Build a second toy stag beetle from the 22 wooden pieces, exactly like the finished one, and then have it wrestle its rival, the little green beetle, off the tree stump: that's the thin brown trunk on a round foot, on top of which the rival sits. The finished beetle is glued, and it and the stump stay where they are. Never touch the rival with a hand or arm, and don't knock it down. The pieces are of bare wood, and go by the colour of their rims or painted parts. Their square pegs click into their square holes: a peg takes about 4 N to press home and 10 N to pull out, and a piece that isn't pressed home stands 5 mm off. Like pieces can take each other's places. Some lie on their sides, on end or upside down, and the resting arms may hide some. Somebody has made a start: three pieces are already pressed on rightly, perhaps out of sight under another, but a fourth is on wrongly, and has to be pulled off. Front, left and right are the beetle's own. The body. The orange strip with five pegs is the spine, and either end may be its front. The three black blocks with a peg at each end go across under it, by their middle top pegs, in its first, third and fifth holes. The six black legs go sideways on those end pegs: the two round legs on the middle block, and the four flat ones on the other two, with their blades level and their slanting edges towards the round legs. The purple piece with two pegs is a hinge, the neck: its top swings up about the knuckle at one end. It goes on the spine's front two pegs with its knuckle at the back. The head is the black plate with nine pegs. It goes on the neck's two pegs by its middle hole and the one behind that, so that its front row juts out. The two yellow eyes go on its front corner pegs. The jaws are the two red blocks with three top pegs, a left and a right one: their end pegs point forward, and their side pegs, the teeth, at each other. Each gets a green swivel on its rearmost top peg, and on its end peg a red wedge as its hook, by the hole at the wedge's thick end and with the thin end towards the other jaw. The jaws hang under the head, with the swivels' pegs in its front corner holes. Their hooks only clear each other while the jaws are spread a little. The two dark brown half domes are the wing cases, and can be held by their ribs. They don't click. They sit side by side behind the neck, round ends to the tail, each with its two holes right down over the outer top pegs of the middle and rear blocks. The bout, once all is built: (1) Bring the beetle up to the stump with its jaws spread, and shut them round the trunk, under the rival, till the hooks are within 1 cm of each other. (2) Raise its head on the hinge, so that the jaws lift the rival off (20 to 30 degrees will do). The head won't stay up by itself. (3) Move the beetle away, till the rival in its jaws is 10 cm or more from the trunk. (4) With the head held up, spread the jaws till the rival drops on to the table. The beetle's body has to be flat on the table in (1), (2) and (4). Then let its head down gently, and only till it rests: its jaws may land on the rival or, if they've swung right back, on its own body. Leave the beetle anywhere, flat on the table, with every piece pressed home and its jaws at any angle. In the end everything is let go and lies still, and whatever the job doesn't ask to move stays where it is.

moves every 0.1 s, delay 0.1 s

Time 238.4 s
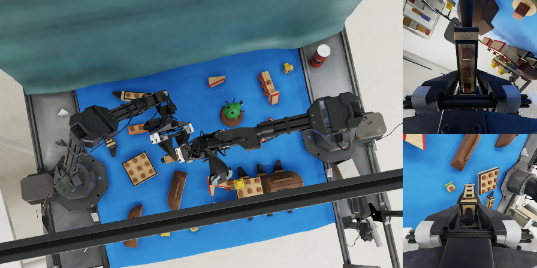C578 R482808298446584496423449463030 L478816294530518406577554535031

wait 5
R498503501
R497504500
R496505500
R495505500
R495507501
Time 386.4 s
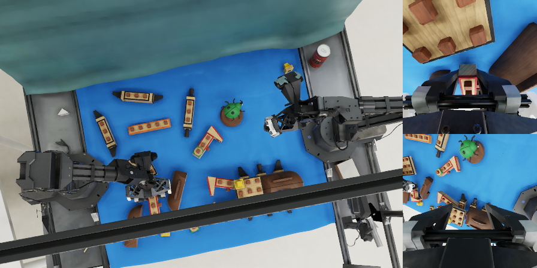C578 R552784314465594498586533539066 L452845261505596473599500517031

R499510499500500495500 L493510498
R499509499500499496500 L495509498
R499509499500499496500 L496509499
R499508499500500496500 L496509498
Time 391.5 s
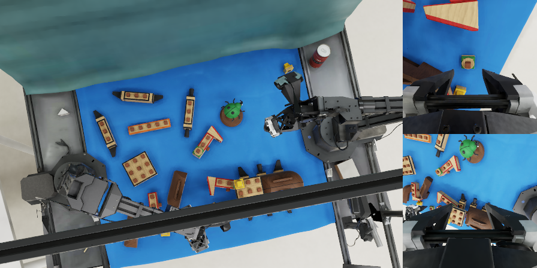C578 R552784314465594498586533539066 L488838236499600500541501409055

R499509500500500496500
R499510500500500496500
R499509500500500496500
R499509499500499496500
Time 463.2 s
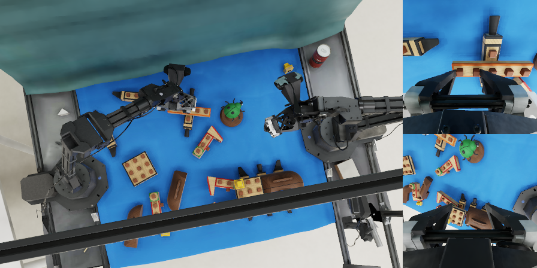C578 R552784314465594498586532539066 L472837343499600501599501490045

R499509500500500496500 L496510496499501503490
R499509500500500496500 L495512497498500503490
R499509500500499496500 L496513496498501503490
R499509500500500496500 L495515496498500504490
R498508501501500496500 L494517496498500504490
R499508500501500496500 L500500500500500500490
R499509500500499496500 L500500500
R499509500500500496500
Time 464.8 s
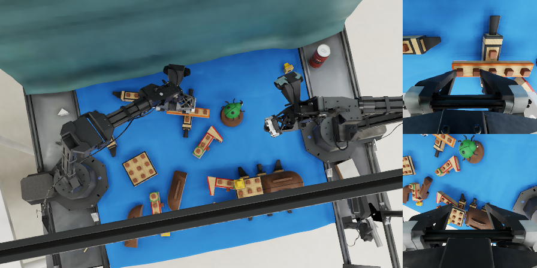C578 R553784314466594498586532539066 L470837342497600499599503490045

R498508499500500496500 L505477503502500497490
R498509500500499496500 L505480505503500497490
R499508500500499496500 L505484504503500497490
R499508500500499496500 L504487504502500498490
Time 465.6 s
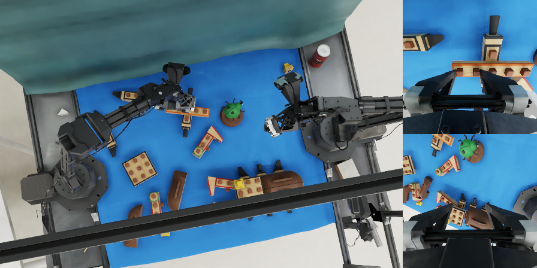C578 R552784314466594498586532540066 L471833342497600499599503490045

R499508500500500496500 L505490503
R498508500500500496500 L504490504
R498508500500500496500 L505489504502500497490
R499508499500500496500 L505489504502500497490
R498507499500499497500 L504491504502500498490
R498508500500500496500 L504491503
R499509499500500496500 L504491504502500498490
R498508499500499497500 L504490504502500497490
R498508500500499497500 L504491504502500498490
R498508500500500497500 L504491504502500498490
R499509500500500496500 L504490504502500498490
R499508499500499496500 L504491504502500498490
R499508499500499496500 L504491504502500498490
R499509500500499496500 L504491504502500498490
R499509500500500496500 L504491503
R499508500501500496500 L505490504502500497490
R499509500501500496500 L504491503
R499509500501499496500 L504490503502500498490
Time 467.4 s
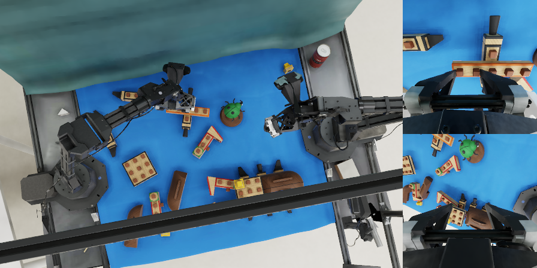C578 R552784314465594498586532540066 L471833342497600499599503490045

R499508500500500496500 L504489504502500498490
R499509499500500496500 L504490503502500498490
R499509499500500496500 L504481503502500498490
R499508499500499496500 L504472503
R499508499500499496500 L491462504503497497490
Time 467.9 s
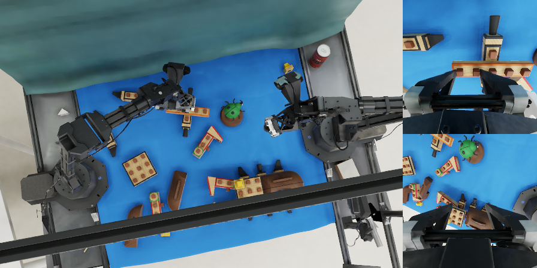C578 R552784314465594499586532539066 L471832342497600499599503490045

R499508499500500496500 L479459504504494496490
R499508500500500496500 L458461503505490496490
R499509499500499496500 L442465501505487496490
R499509499500499496500 L431472495506484496490
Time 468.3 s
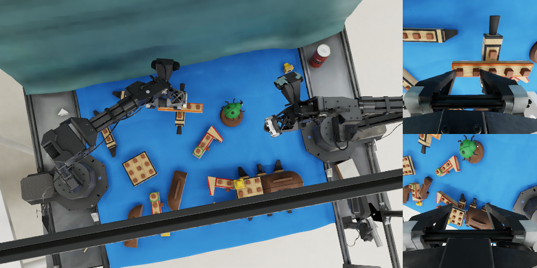C578 R552784314466594498586532539066 L462821341500600502600500497045

R499509500500500496500 L428476490506483496490
R498508500500499496500 L428486483506483496490
R499508499500499497500 L427493478506482497490
R498508499500499497500 L431503473506483497490
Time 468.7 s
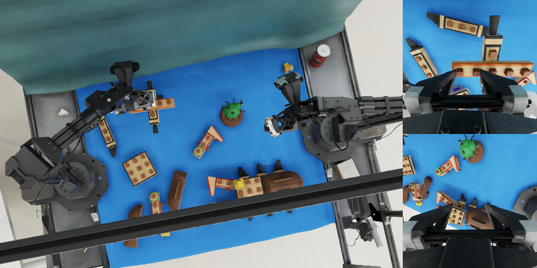C578 R552784314466594498586532539066 L437814336503600509598495517045

R498508500500500496500 L433510470506484498490
R499508500500500496500 L443519470505485498490
R499509500500500496500 L451523471504486498490
R499509499500499496500 L469532481502491499490
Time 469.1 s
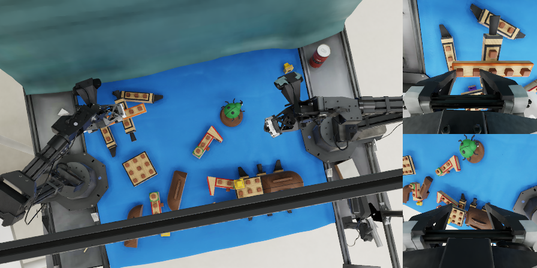C578 R552784314465594498586533539066 L415817325505598517593490535045

R499509500501499496500 L484538491501495500490
R498509499500499496500 L495537498
R498508500500500496500 L498532500
R498508500500500496500 L499520500
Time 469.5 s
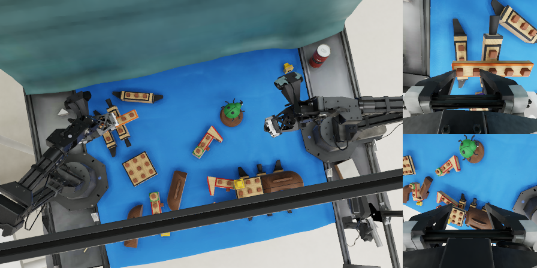C578 R552784314465594498586532540066 L409828321505598520590487541045

R499509500500499496500 L500511500
R499509500500500496500 L500506500
R499508500500500497500 L500505500
R499509500501499496500 L500504500
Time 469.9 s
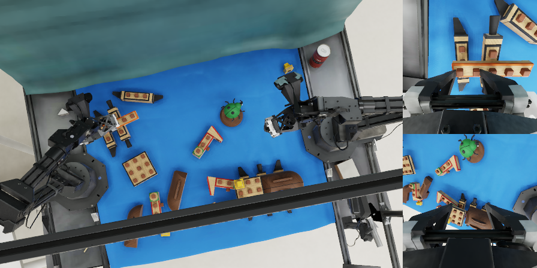C578 R552784314465594498586532540066 L409831321505598520590487541045

R499509500500500496500 L500504499
R498508500500500496500 L500503501
R499508500500500496500 L499503500
R498508500500499496500 L500502501
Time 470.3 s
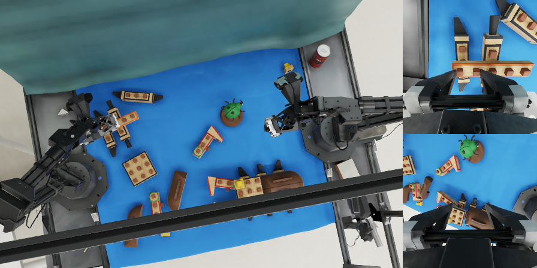C578 R552784314465594498586532540066 L409831321505598520590487541045

R498509499500499496500 L500503500
R498509500500500496500 L500502500
R499509500501500496500 L500502500
R499509500501500496500
R498509501500500496500
R498508499500500496500
R499509499500500496500 L500502500
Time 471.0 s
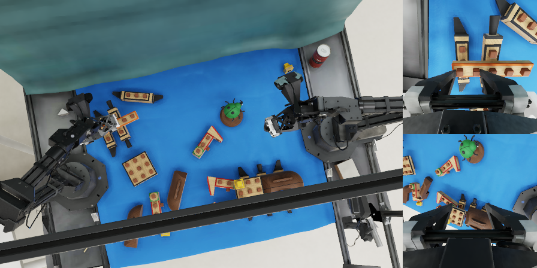C578 R552784314465594498586532540066 L409831321505598520590488541045

R499508500500500496500
R499509500500499496500
R498508500500499496500
R499508499500500496500
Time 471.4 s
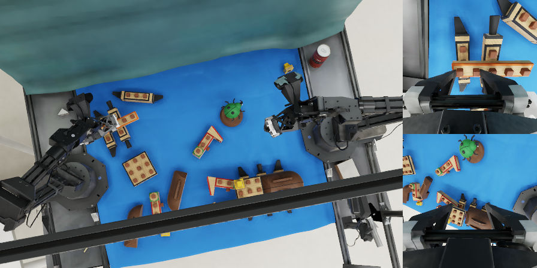C578 R552784314465594498586532540066 L408832321504598519590488541045

R499509500500500496500
R499508500500500496500
R499508500500500496500
R498508500501500497500
R499509500500500496500
R498509500500500496500
R498508500500500496500
R499508499500499496500
R499508499500499496500
R499508499500500496500
R499509500500500496500 L503500502499500498490
R498508499500500496500 L505501501497500497490
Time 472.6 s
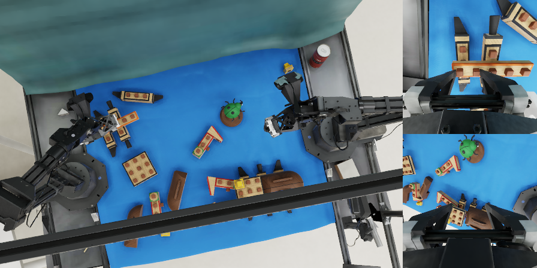C578 R552784314465594498586532539066 L409832321504598519590488541045

R499508500501499496500 L503503502497500498490
R499509500500499496500 L499506499
R499508500500500496500 L498504499
R498508500500500497500 L498504500
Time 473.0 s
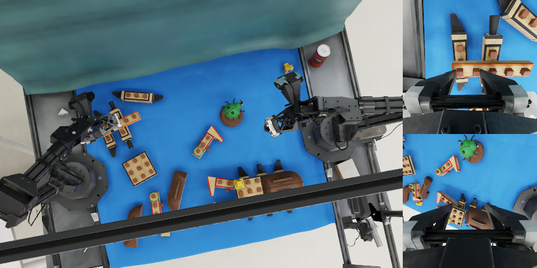C578 R552784314465594498586532540066 L410832321506599516590488541045

R499508499500500496500 L498505499
R499508500500499496500 L497506498
R499508500501499496500 L497506498
R499508500500500496500 L497507498
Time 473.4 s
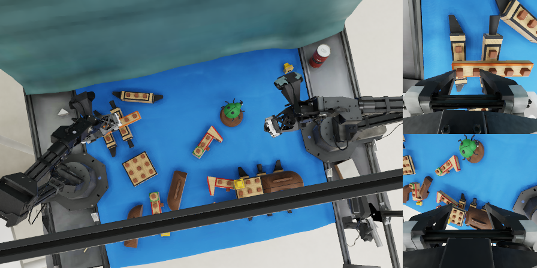C578 R552784314466594498586532540066 L410833322507598517590487541045

R498509500500500496500 L497508498
R498509500500500496500 L497508498
R499509500500500496500 L496508497
R498508500500500497500 L496507497
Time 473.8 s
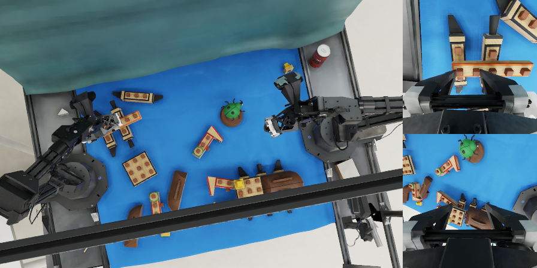C578 R553784314466594498586532540066 L411834322507598517590487541045

R498508499500500497500 L500500500500500500490
R498508499500500496500 L500500500
R499508500500500496500 L498500498
R499508500500500496500 L498500498
R499508500500500496500
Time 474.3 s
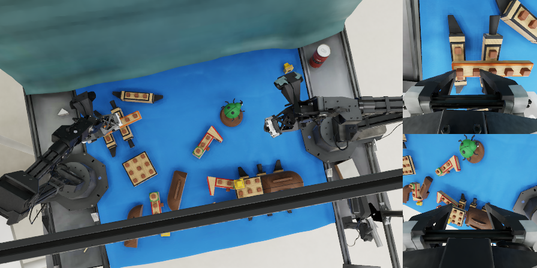C578 R552784314465594498586532540066 L411834322507598516590487541045

R499509500500500496500
R499509500500500496500
R499509500500500496500 L495500498500500501490
R498508500500500497500 L492501498
R499509499500499496500 L494505498
